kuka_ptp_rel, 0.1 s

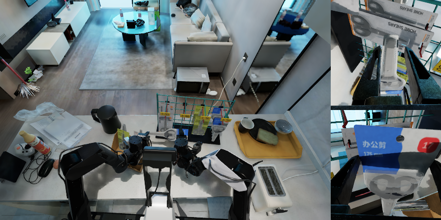R joints 50 105 -47 -48 -46 96, 395 -81 267, 91 7 -41, -41 -3 -91, 83. L joints -46 101 -39 -55 32 -96, 393 88 266, 89 -24 -40, 42 4 91, 27. Camera -43 -19 1051, 62 2 -79, 6 -100 1

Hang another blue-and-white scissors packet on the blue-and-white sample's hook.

R: PTP_REL {A1 -0.36, A2 -0.50, A3 0.46, A4 0.04, A5 0.08, A6 -1.79}
R: GRIP(42.6)
L: PTP_REL {A1 0.01, A2 -1.14, A3 1.36, A4 -0.10, A5 -0.01, A6 0.41}
L: GRIP(69.3)
